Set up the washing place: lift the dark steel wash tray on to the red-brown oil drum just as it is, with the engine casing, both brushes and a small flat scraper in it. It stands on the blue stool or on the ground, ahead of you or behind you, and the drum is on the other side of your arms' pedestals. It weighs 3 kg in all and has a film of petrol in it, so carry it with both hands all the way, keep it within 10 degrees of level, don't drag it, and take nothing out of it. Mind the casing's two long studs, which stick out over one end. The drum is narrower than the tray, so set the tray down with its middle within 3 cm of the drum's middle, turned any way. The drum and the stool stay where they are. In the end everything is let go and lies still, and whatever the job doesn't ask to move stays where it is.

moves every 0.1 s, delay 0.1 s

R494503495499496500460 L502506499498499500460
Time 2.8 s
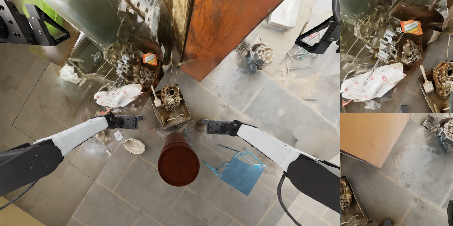C592 R593563294504587549600499494098 L415565303503588548600500493098

R489506491498491500460 L504511498496499500460
R479511482497483500464 L507522495492497499460
R469512475498476500482 L511528494490496498474
R457515467498468500491 L515537492487494498485
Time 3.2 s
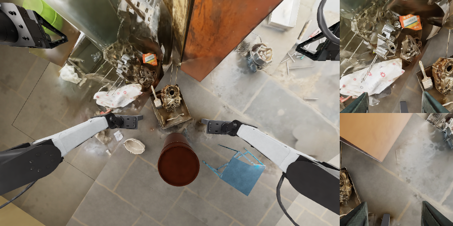C592 R590567290500590545600499502046 L417569302504590542600499493042

R451517463497462500500 L516542491486492498500
R448521461496459499500 L517546492485491498500
R448522461496458498500 L516548492485490498500
R448524460496458498500 L517550492485490497500
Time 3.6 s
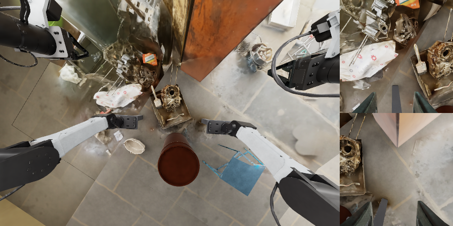C592 R573576276484593534590499544042 L424585298505597524600496498034

R449525458496459497500 L518550491485490497500
R449528457496460496500 L518551491485490497500
R451530456496462495500 L519552490485490497500
R454535457496464493500 L519555489486490496500
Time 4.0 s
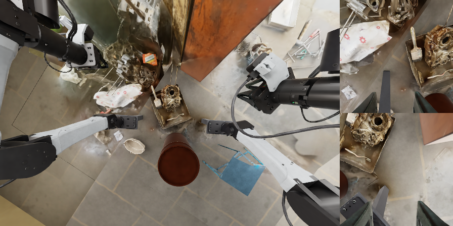C592 R555586261476596516558501582042 L429603295505600508600494506034

R456537460498468492500 L520556488486491496500
R459542461498471491500 L521556487487491495500
R461545463498474490500 L522557487487492494500
R464551466499477489500 L521557487489492494500
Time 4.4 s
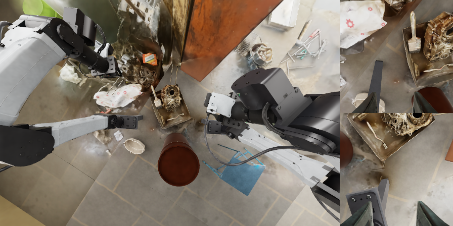C592 R539600246480598503517500598042 L434622292507600495599493513034

R467555468499479488500 L521557486490492494500
R474560471501481488500 L520556485491492495500
R479563475502481489500 L519556484492493496500
R488568481502483489500 L518557484493493497500
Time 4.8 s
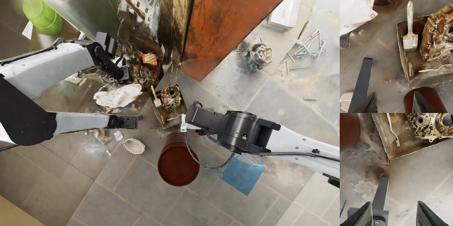C592 R527620235491600498489501599042 L439642290511599489598491519034

R495571486502484490500 L516557484495494497500
R502573490502485492500 L514557483495494498500
R506574492502485494500 L513557482495495498500
R510574494502488496500 L512558482495495499500
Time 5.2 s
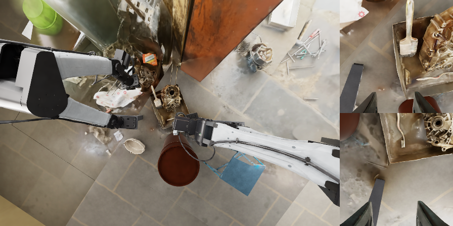C592 R524646231498600499474501597042 L444662287513598488597490522034

R512574494501489496500 L511557482496496499500
R516573493501492496500 L510557482496496499500
R518573493500495496500 L508557482495497499500
R524572492500497496500 L507558483495497499500
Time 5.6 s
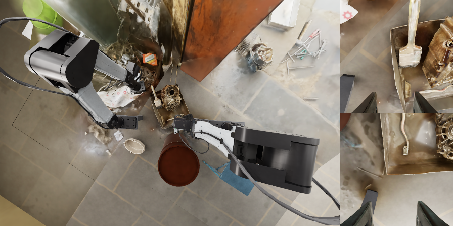C592 R526672229498600500466500594042 L446683284513598488597490523034

R527571492500498496500 L507558486496497499500
R527566493500499495500 L509553494499498498500
R523561494500500496500 L509549496
R511552497 L508542496
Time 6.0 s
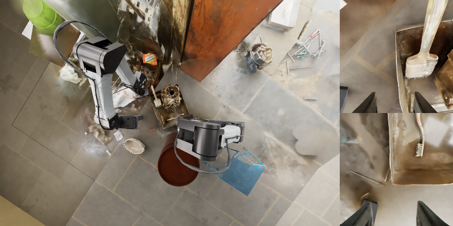C592 R533693227501600499464501593042 L447700280513598486597491524034

R503546498 L507537496
R499534499 L506527497
R499526500 L506520498
R497514500 L506511500
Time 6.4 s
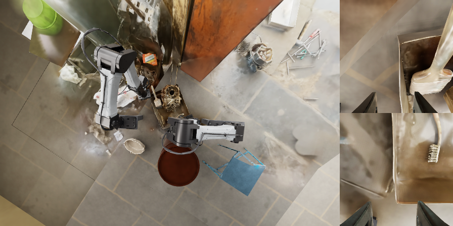C592 R536709227502600499465502594042 L447712278512598485597491524034

R495507500 L506506501
R495503500 L505503501
R495502500 L505503500
R496502500 L505502500
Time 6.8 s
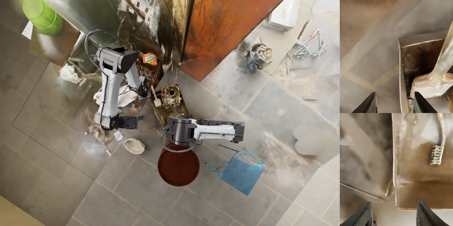C592 R536710227502600499465502594042 L447713278513598486596491525034

R496502500 L504502499
R497502500 L503501500
hold
hold
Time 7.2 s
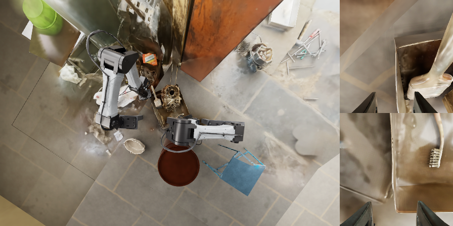C592 R535711227501600499465501594042 L448714278514598485596490526034

hold
hold
R500507500 L501507499
R501514500 L502514498
R502523500 L503523496
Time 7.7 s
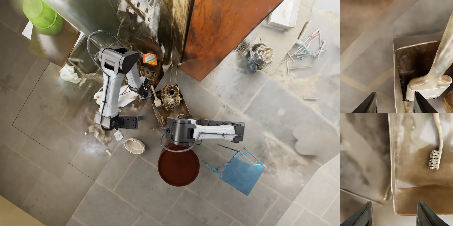C592 R534713227500600500465500594042 L449716278515598486596489525034

R503528499 L503527494
R501528499 L504527495
R501525499 L503524495
R500518500 L502517497
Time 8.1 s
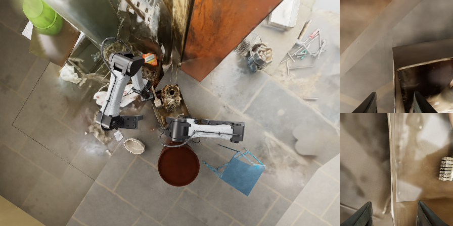C592 R535723226501600500465501594042 L450725276514598485596490525034

R500513500 L502512499
R500506500 L501506500
R500502500 L501503500
hold
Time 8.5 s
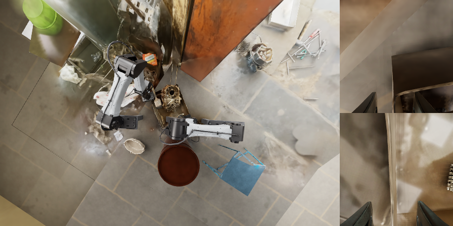C592 R535726226501600500465501594042 L451728276515598486596489525034

hold
hold
hold
R500500500500500500460 L499500499500500501466
R500500500500500500460 L499500500500500501466
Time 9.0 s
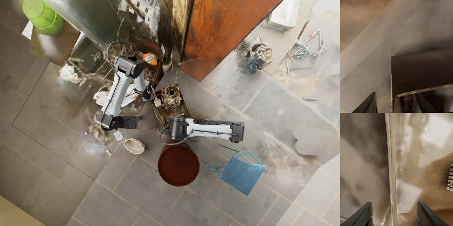C592 R535726226501600500465501594018 L451728276515598485596490526012

R500500500500500500482 L499500500500500500488
R500500499499500500493 L499500500500501501491
R500500499499500500493 L499500500500501501491
R500500499499500500493 L499500500500501501491
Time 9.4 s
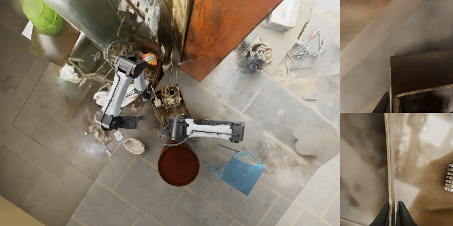C592 R535726227501600501464499593008 L451728276515598485596490527010

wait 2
R500497500500500499493 L500497502502501499491
R501494500502500498493 L501494503503501498491
R502488502505500497493 L503488505506501497491
R502482504507501496493 L504481507508502496491
R502469502507501496493 L504468505507503496491
R503457501506501496493 L505456503505504496490
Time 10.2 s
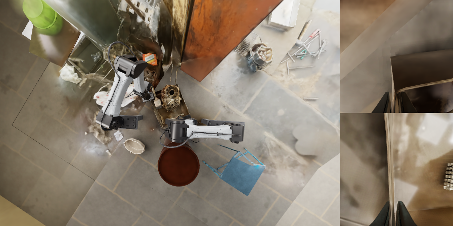C592 R534724226502600503464498593007 L450727275515598490595488530010

R504444499505500497493 L507442503504505496490
R506438501506501497493 L511434508506506495490
R509436502508501497493 L514431509506507493490
R510436501509500498493 L514431507506506493490
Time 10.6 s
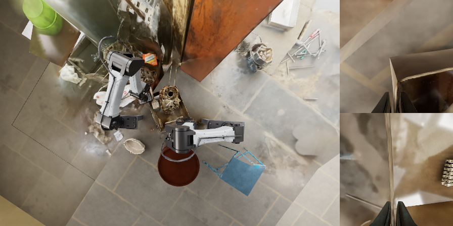C592 R532710221502600499465502594007 L448714271513599489595491531011

R509438499509500498493 L513432504505506493490
R508438498508500498493 L512433502504506493490
R507439500508500499493 L512434505504506493490
R507440503508500500493 L513434509505506493490
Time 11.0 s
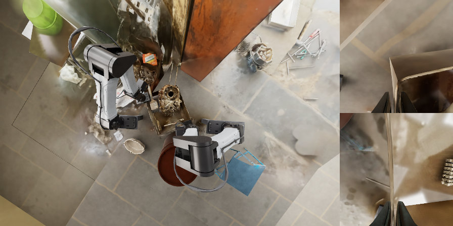C592 R530689216503600498468503595007 L448693269512599488596492528011

R507444506508500500493 L514439513505506492490
R507448508508500500493 L515443517506506492490
R508459510509500500493 L515453517507506492490
R508468510509500500493 L514461516507506492490
